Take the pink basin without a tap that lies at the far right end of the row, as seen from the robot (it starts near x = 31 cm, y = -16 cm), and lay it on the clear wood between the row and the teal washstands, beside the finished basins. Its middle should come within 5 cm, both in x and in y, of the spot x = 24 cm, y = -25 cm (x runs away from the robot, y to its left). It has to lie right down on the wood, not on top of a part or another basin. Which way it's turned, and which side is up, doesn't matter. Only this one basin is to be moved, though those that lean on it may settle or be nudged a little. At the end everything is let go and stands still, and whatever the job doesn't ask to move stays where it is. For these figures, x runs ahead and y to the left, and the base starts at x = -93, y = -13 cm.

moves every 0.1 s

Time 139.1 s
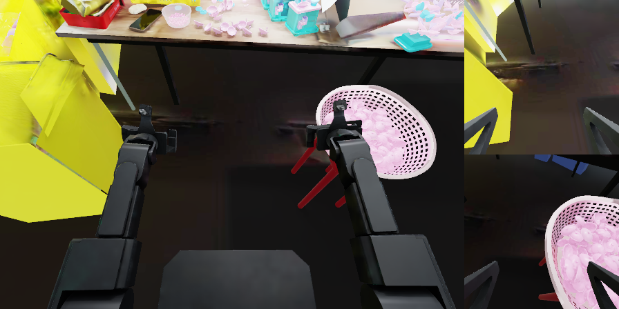C561 R574631350508553585598482502099e581609233 L440635348493556582599514499099e434609231

R502492502499506505500 L501487499501500499500 B500500498
R504485503499512510500 L503475498503501499500
R502470509502515513492 L505459499506501499500
R501459514503514513492 L503454496505500499500
R504456515504514513491 L503452495505500498500
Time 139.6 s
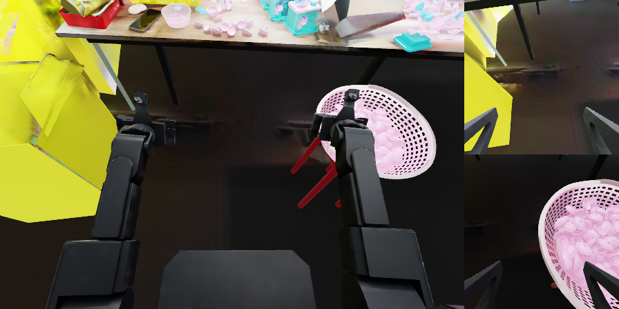C561 R577624351518559578598497480090e573610237 L443621347494553584599513499099e434609231

R507458513503515513500 L501452495505501498500
R505461512502515513493 L501452495505501499500
R505460513503515512500 L499450496506500500500
R505459512503514512494 L501449497507500499500
R506460511502514512500e490491533 L501446499507500499500
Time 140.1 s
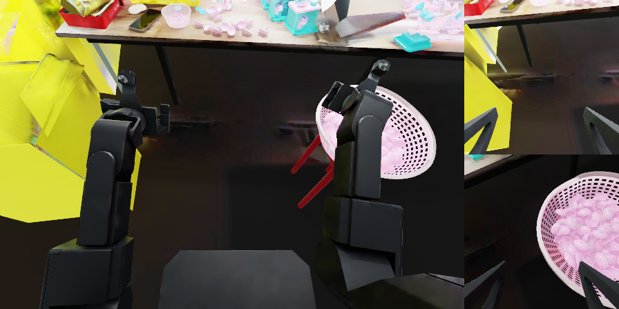C561 R581609355524566571587518454079e563608250 L445602344496550586599511498099e433609232

R507461511502515512493e494488534 L501444500507500499500
R506460513502514510495 L501444500507500498500
R503461513502513511493 L501446499507500498500
R502465512501514513500 L501446498507500499500
R505472509500515512493e496482533 L501451498507500499500
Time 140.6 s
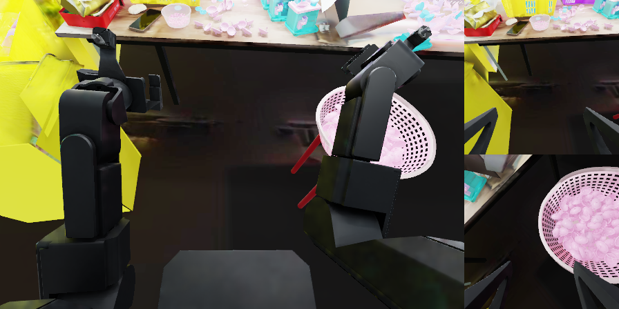C561 R585591358529571564565535432067e559602266 L446580343498545589600508498099e433608240

R503477510500514512500e498482531 L501456498507501499500
R502490507499506505500 L499473498504500499500
R500497506 L497485499503499500500
R501503500 L497494500
R501504500 L498495500
R501504500 L498495500
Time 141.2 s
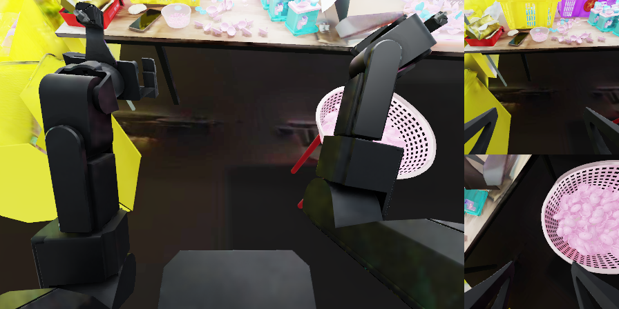C561 R585586360530573562556539427064e559597274 L447573343499541591600507498099e433607244

R501504500 L498495500
R501503500 L498495500
L499496500
L499498500
hold
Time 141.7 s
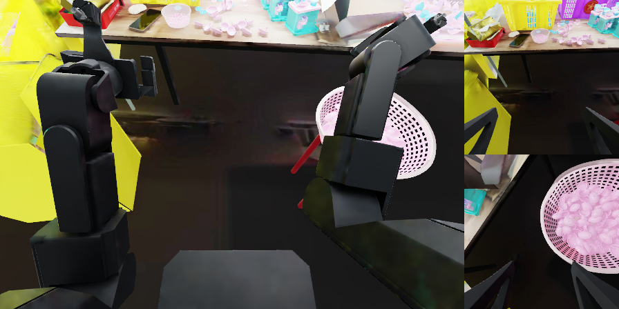C561 R586586360530573561555539426064e559597274 L446572343499540591600507498099e433607244

B505501501
B509503502
B514504503
B518505503
B520506503
B520506504
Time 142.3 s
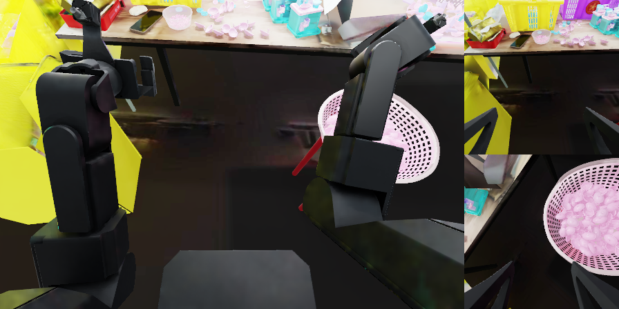C561 R586586360529574561555539426064e559597274 L446572343499540591600507498099e433607244

B520507504
B520507504
B520507504
B520506504
B520506504
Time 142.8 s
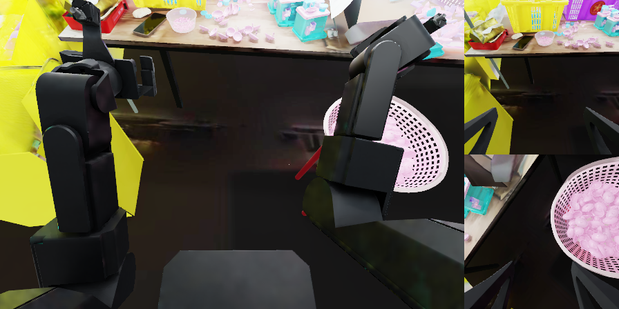C561 R586586360529574561555539426064e559597273 L446572343499540591600507498099e433607244

B520506504
B520506503
B520507503
B520507504
B520507504
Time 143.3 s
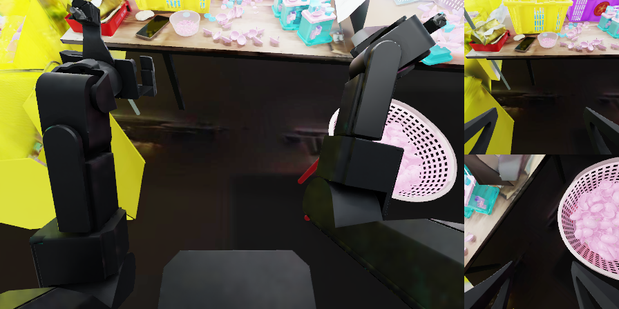C561 R586586360529574561555539426064e559597274 L446572343499540591600507498099e433607244

B520506504
B520506504
B520506504
B520506504
B520507504
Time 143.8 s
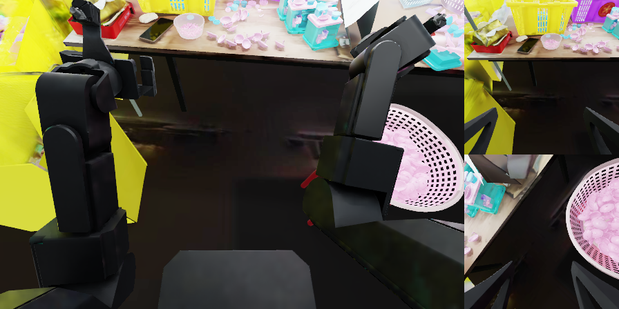C561 R586586360529574561555539426064e559597274 L446572343499540591600507498099e433607244

B520507504
B520507504
B520506504
B519506504
B519506503
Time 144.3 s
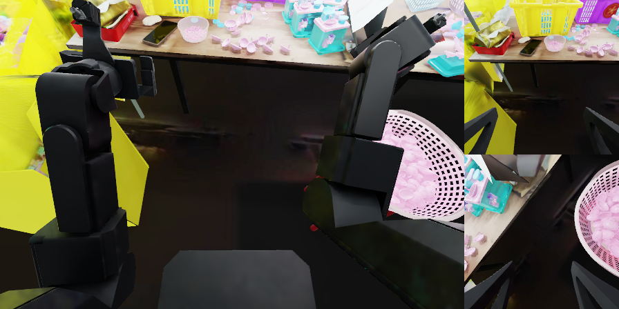C561 R586586360529574561555539426064e559597274 L446572343499540591600507498099e433607244

B519506503
B520506504
B520506504
B520507504
B520507504
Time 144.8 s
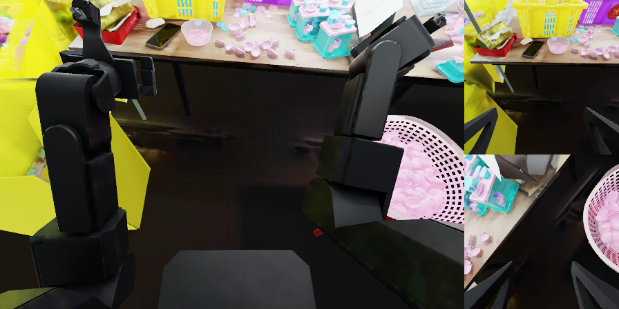C561 R586586360529574561555539426064e559597274 L446572343499540591600507498099e433607244

B520507504
B520506504
B520506504
B520506504
B520506504
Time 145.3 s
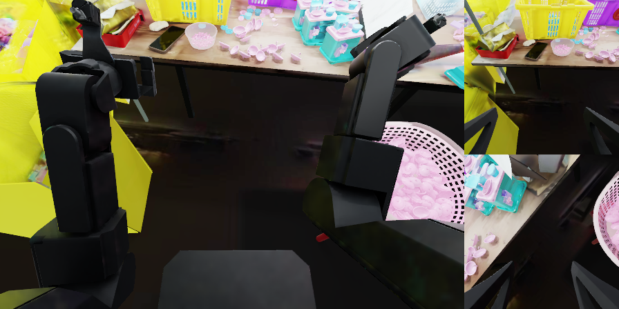C561 R586586360529574561555539426064e559597274 L446572343499540591600507498099e433607244

B520507503
B520507504
B520507504
B520506504
B520506504
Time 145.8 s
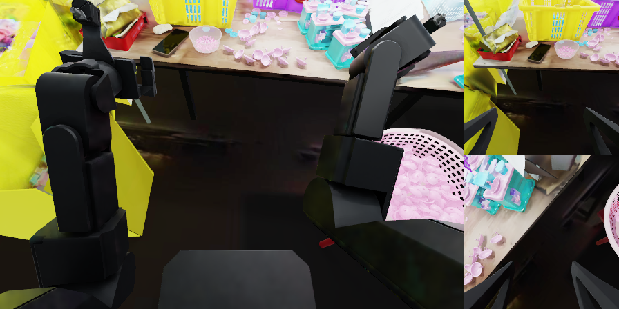C561 R586586360529574561555539426064e559597274 L446572343499540591600507498099e433607244

B520506504
B520506504
B520506504
B520506504
B520506503
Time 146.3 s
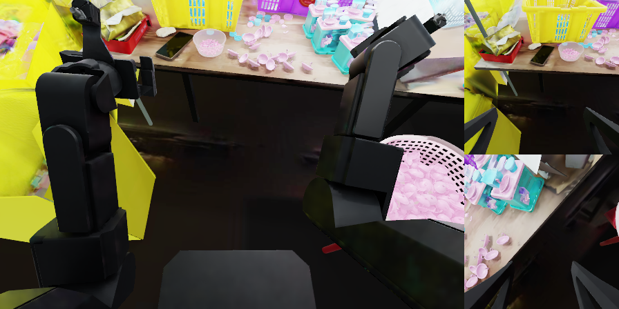C561 R586586360529574561555539426064e559597274 L446572343499540591600507498099e433607244

B520507503
B520507504
B520507504
B520506504
B520506504
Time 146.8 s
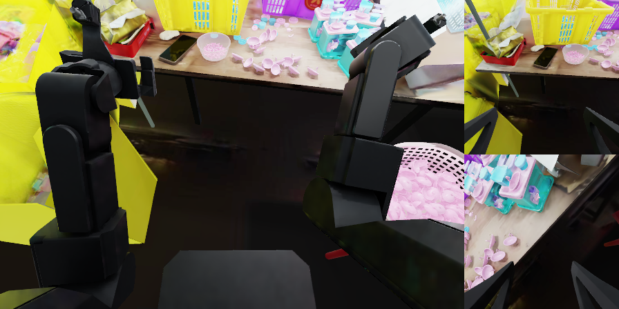C561 R586586360529574561555539426064e559597274 L446572343499540591600507498099e433607244

B520506504
B520506504
B520506504
B520506504
B520507504
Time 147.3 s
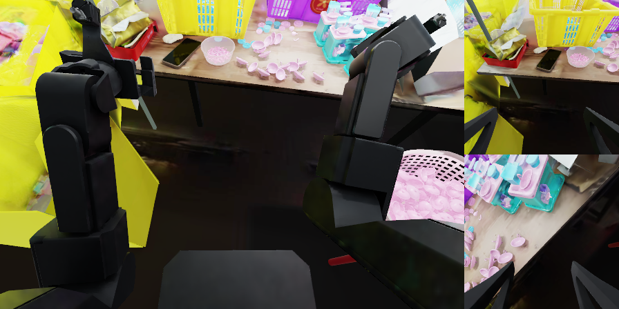C561 R586586360529574561555539426064e559597274 L446572343499540591600507498099e433607244

B520507504
B520507504
B520506504
B520506504
B520506504
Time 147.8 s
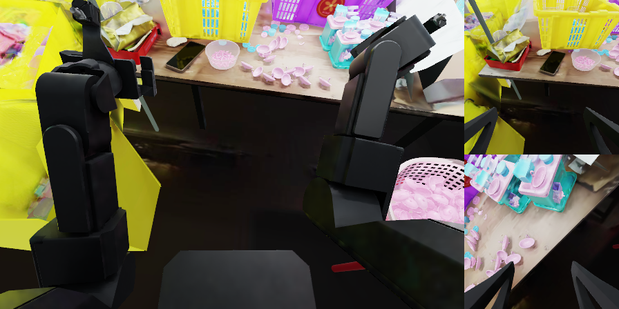C561 R586586360529574561555539426064e559597274 L446572343499540591600507498099e433607244

B520506503
B520506503
B520506504
B520506504
B520506504
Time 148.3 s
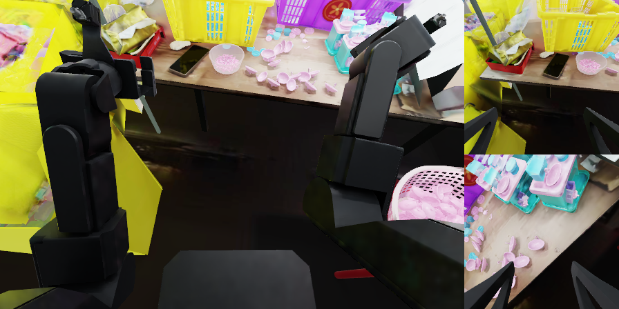C561 R586586360529574561555539426064e559597274 L446572343499540591600507498099e433607244

B520507504
B520507504
B520507504
B520506504
B520506504
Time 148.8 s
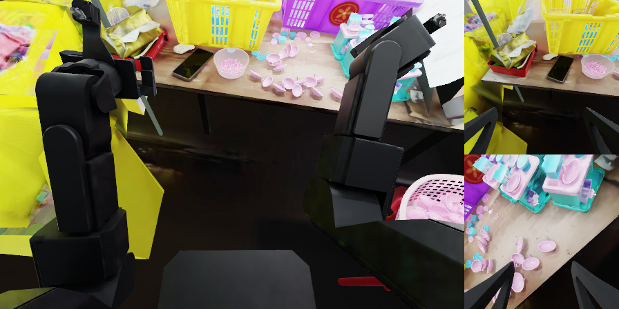C561 R586586360529574561555539426064e559597273 L446572343499540591600507498099e433607244

B520506504
B519506504
B519506504
B520506504
B520506504
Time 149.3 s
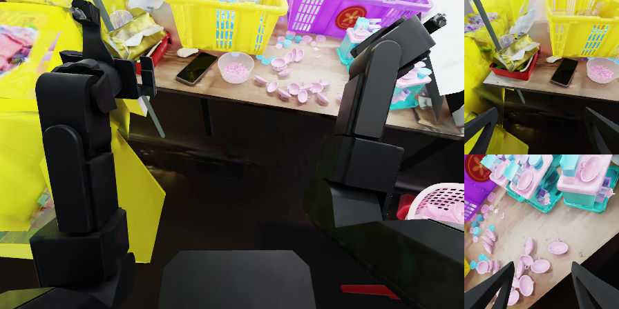C561 R586586360529574561555539426064e559597274 L446572343499540591600507498099e433607244

B520506504
B520506503
B520506503
B520506504
B520507504
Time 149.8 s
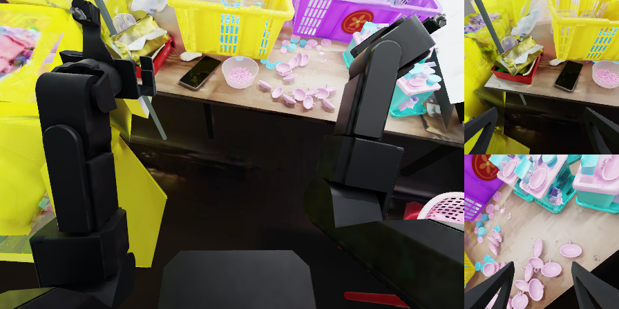C561 R586586360529574561555539426064e559597274 L446572343499540591600507498099e433607244

B520507504
B520507504
B520506504
B520506504
B520506504
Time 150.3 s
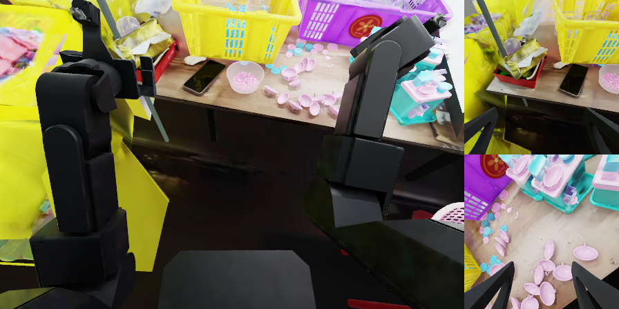C561 R586586360529574561555539426064e559597274 L446572343499540591600507498099e433607244

B520506504
B520506504
B520506504
B520506503
B520506503
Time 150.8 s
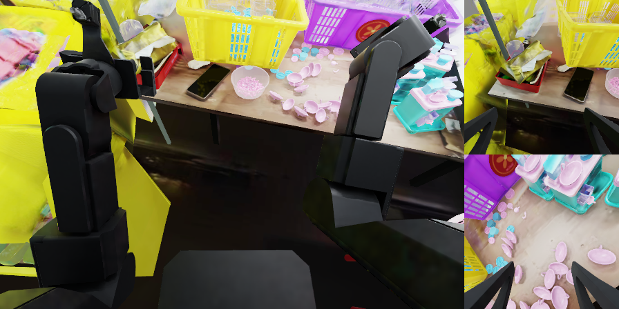C561 R586586360529574561555539426064e559597274 L446572343499540591600507498099e433607244

B520506504
B520506504
B520506504
B520506504
B520507504
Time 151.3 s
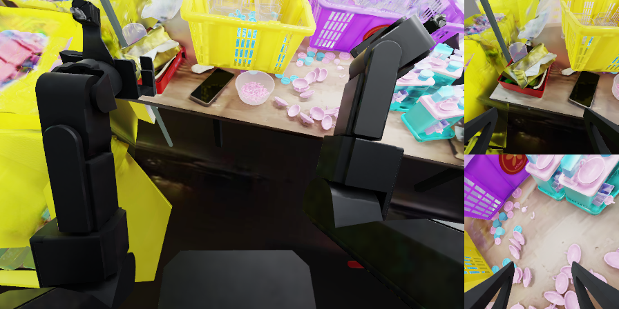C561 R586586360529574561555539426064e559597274 L446572343499540591600507498099e433607244

B520507504
B520507504
B520506504
B520506504
B520506504
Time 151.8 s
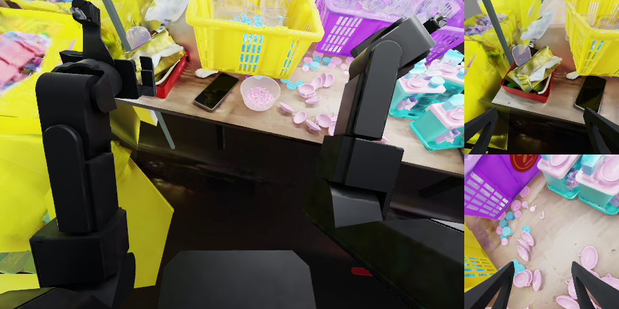C561 R586586360529574561555539426064e559597273 L446572343499540591600507498099e433607244

B520506504
B520506504
B515505502
B510503501
B506502501
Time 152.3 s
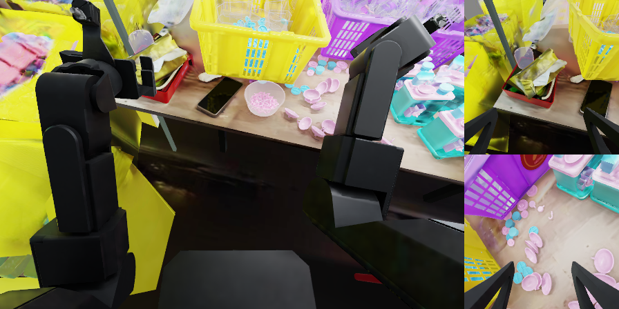C561 R586586360529574561555539426064e559597274 L446572343499540591600507498099e433607244

hold
hold
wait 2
R499507507497504505500
R499514514494509510500
R496521524493510513500
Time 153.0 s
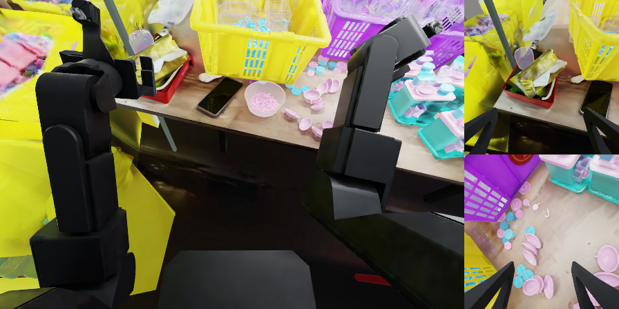C561 R587591363528578555545540420064e558595277 L446572343499540591600507498099e433607244

R492522529493508513500
R492529527491508513500e500476528
R492529524491508512500e504476525
R497519516494504507500
R502514511495505506500
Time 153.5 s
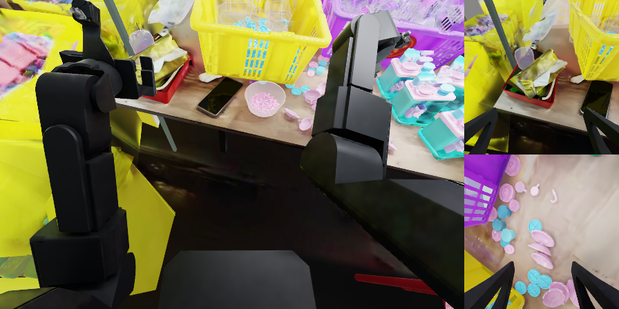C561 R583602374519588543528537411064e556585289 L446572343499540591600507498099e433607244

R504514510495507506500
R501512512496505507500
R502508509497504506500e510485512
R504505504498503503500e512492506
R508503503497502500500
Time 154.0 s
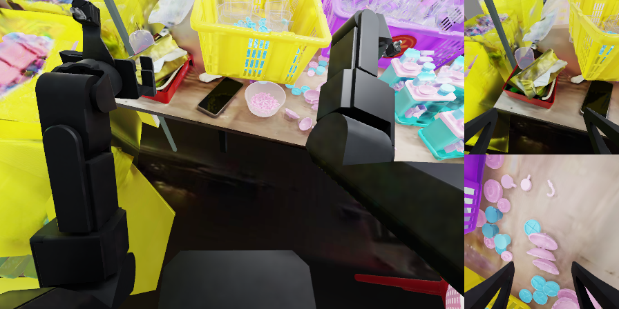C561 R582608377514592537518534408064e558580293 L446572343499540591600507498099e433607244

R504502505498503503500
R502501506498504504500
R504502505498504504500
R503504505497504504500
R505504503497504504500
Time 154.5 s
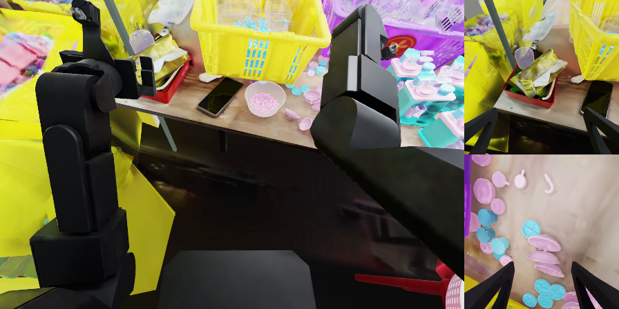C561 R582611379510594532511531406064e558575297 L446572343499540591600507498099e433607244

R504500503499502503500
R505498501
R505497501
R505497501
R505497501
R505497501
R504497501
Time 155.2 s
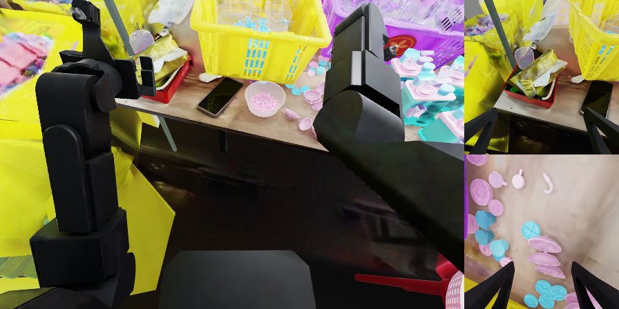C561 R582611380509594532509531405064e559574298 L446572343499540591600507498099e433607244

R503497501
hold
hold
hold
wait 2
R501507501499500500500
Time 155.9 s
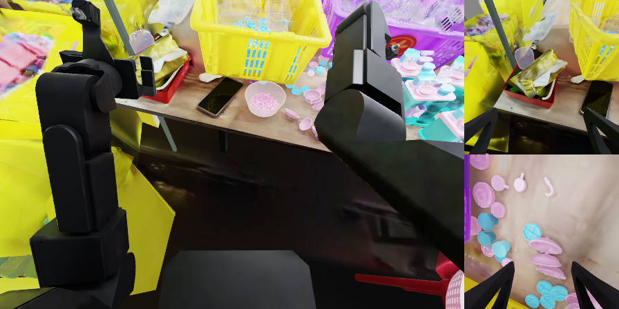C561 R583611380509594532509531405064e560573298 L446572343499540591600507498099e433607244

R502514503498500500500
R501518503497499501500
R501518502497499501500
R500516502497499501500
R499514502496498501500
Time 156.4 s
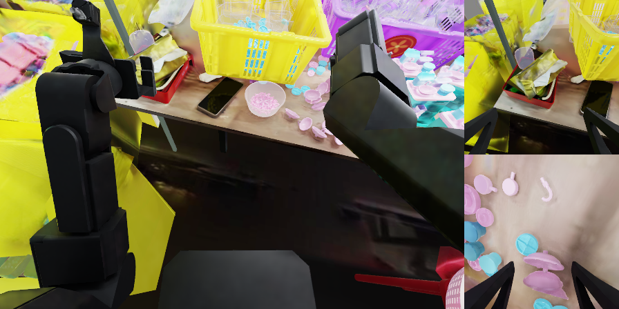C561 R584618382509596528509527404064e562570300 L446572343499540591600507498099e433607244

R499510502497498501500
R499507501497499501500
R499505499498499500495
R498503499499499500495
R499501500500499499492
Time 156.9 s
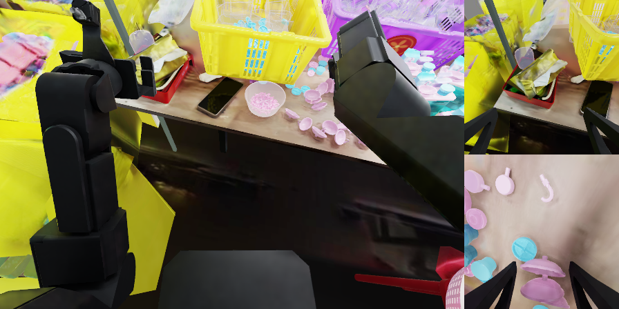C561 R584621382508596525510525404057e564567302 L446572343499540591600507498099e433607244

R499501500500499499492
R499501500500500499492
R499501500500500500492
R498501499500499500492
R498501499500499500492
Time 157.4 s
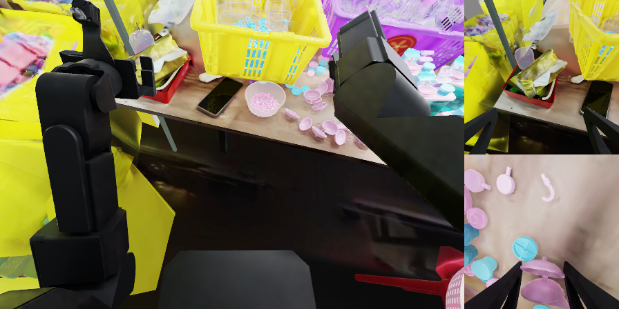C561 R584621382507596526510525404046e564567302 L446572343499540591600507498099e433607244

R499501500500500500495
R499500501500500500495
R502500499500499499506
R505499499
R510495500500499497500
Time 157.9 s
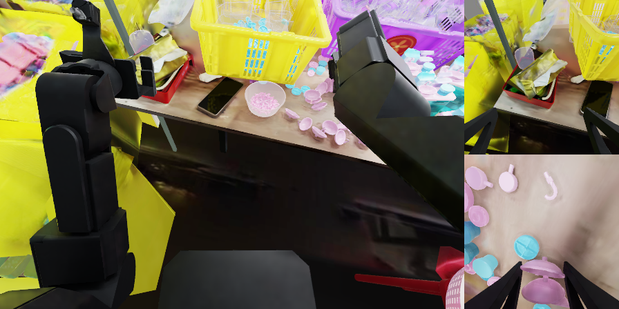C561 R584620383507596526511525404046e565567302 L446572343499540591600507498099e433607244

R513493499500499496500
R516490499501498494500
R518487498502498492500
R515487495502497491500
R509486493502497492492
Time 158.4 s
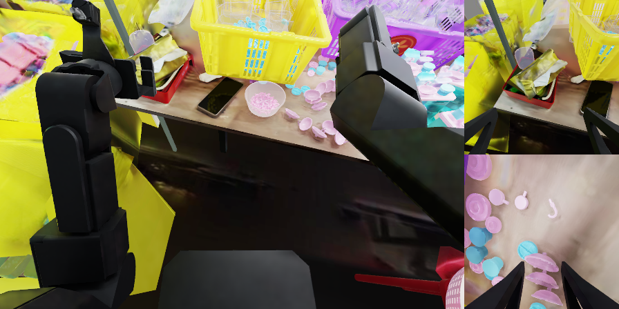C561 R590614382515595527519524405039e565569300 L446572343499540591600507498099e433607244

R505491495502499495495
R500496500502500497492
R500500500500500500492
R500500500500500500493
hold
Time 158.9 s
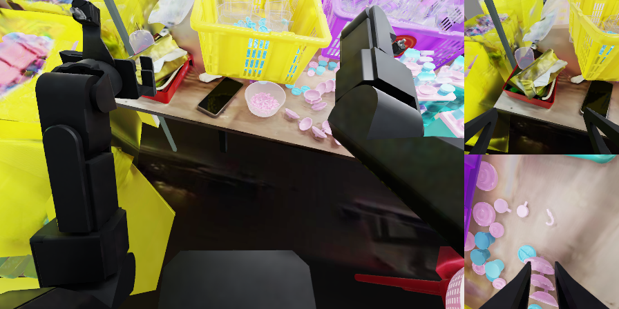C561 R592612381518594529520525405026e565572299 L446572343499540591600507498099e433607244

hold
hold
R501499495 B506502500
R502499491 B510503500
R505501488 B515504500
R504503487 B518504500
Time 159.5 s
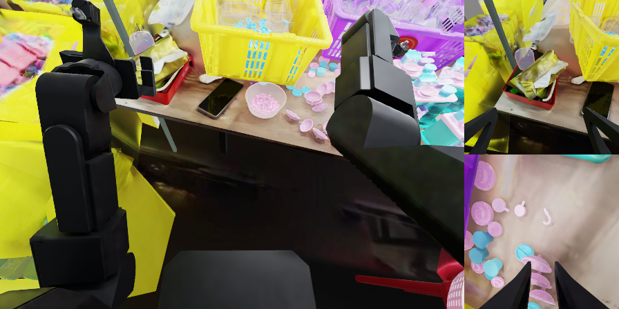C561 R592612378517594528520525405026e565575297 L446572343499540591600507498099e433607244

R504501487 B519504500
R504499488 B519504500
R504499492 B514504500
R503500496 B509503500
R501500499 B505502500
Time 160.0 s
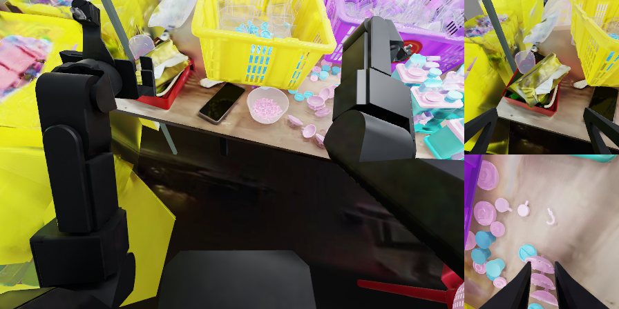C561 R593612375518594529520525405026e566579294 L446572343499540591600507498099e433607244

R501501498
R501501498
R501501498
R500502499
hold
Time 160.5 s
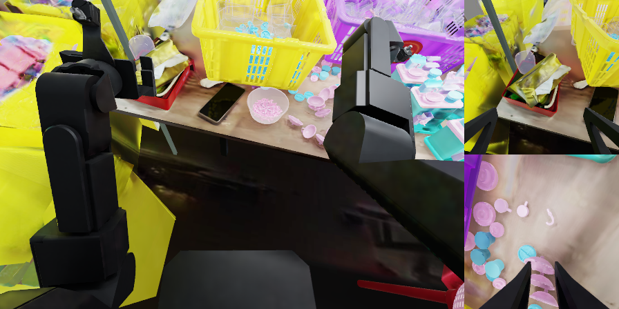C561 R593613375518594529520525405026e565579294 L446572343499540591600507498099e433607244

hold
hold
R494500500499507503538
R489500500498515507538
R481504505498516510524
R475503513499515511505
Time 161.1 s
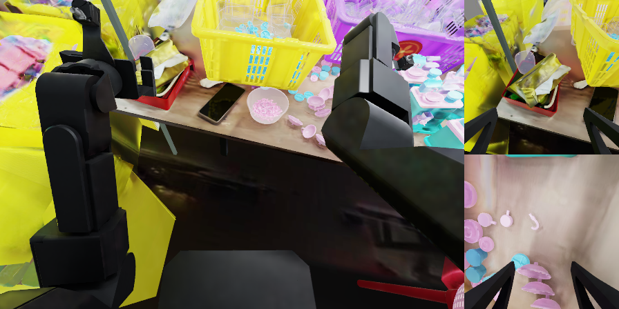C561 R594615373520595522497524403063e563575296 L446572343499540591600507498099e433607244

R480502510499508509500
R485506506499506508500
R491508504499510506500
R488507505499510509500
R490500509500504507500
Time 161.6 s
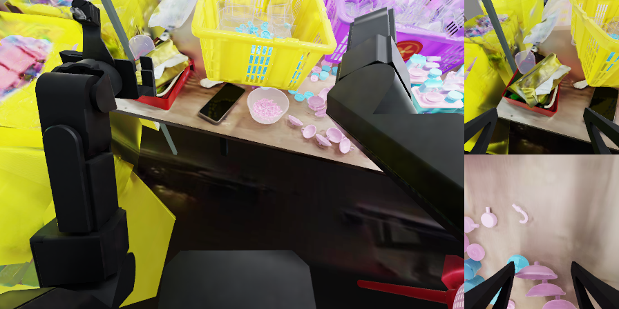C561 R590620374514597517479520404063e560569301 L446572343499540591600507498099e433607244

R493501508501500504500
R499503504
R502503503
R502504503
R501502502
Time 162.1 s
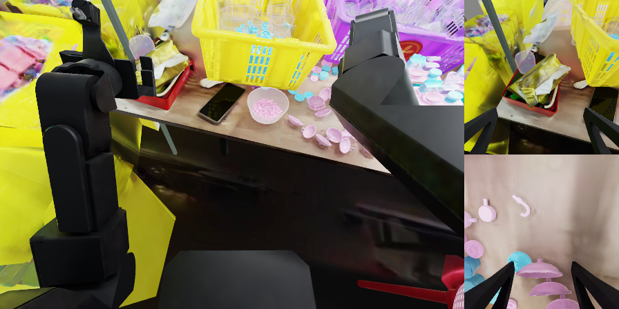C561 R589621375513597518478520405063e560567302 L446572343499540591600507498099e433607244

R501500502
R501499503
R502499503
R501499503
R501499502
R501499503
R501498503
R500498502
R499497501
R499497502
R499499502
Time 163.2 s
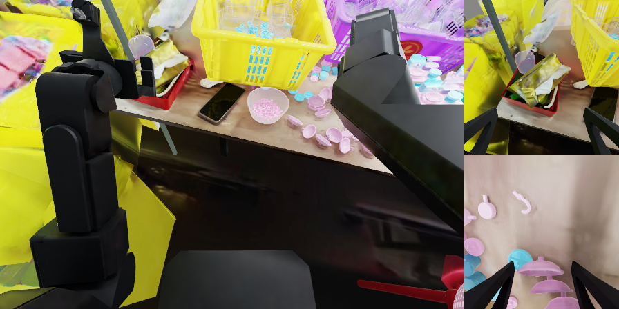C561 R588621376512598518479520405064e561567302 L446572343499540591600507498099e433607244

R499500501500500500495
R498501501500499501495
R498501501
hold
hold
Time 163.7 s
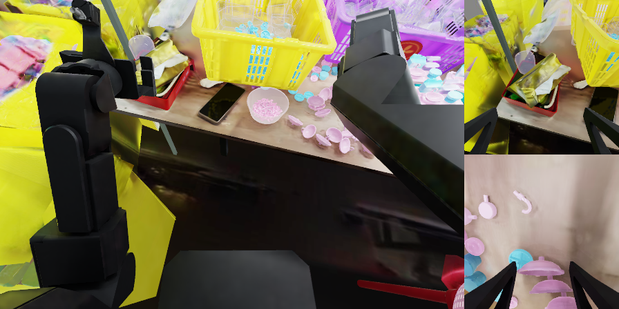C561 R588621376511598519479521405059e561567302 L446572343499540591600507498099e433607244

hold
R500500501500500500495
R500500501500500500495
R500500500500500500492
R500500500500500500492
R501500500500501500492
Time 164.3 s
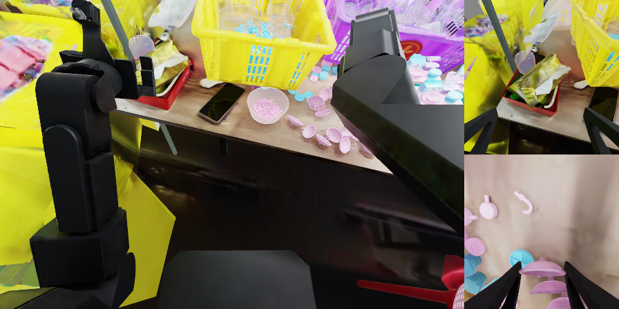C561 R588621376512597519479521405047e561567302 L446572343499540591600507498099e433607244

R500500500500501500492
R499500501500500501495
R499500501500500501495
R499500500500500501506
hold
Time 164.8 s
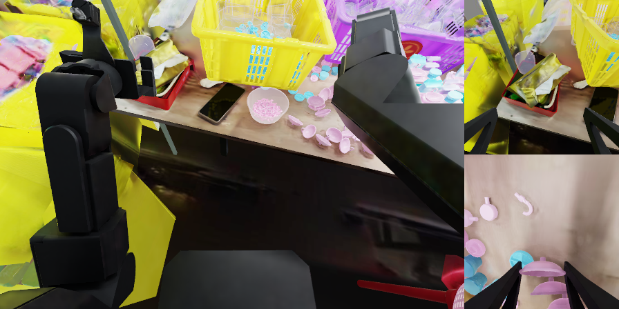C561 R588621376512598519478521405047e561567302 L446572343499540591600507498099e433607244

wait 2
R502497499
R504494498
R506490497501498497500
R509489495501497495500
R510487493502495492500
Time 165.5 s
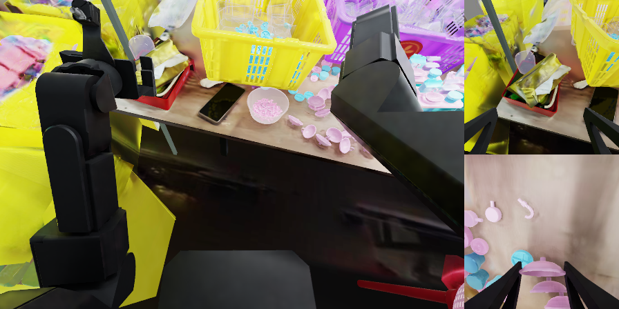C561 R590618374511598519483521404047e562569301 L446572343499540591600507498099e433607244

R504486494502491491500
R500485494503489489500
R497484493503488489500
R496488496503493492500
R496493501503497496500e491507495
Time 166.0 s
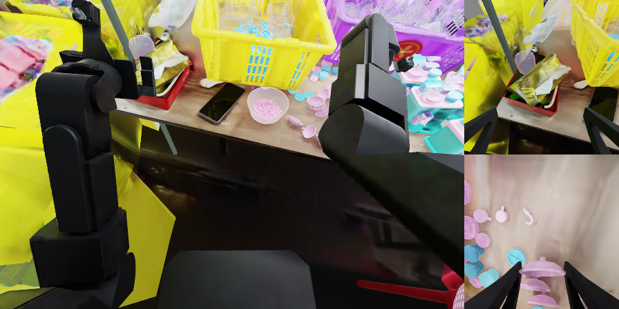C561 R593614370521595523500523403047e562578295 L446572343499540591600507498099e433607244

R494494504
R490496503
R492495503
R492495503
R494496502
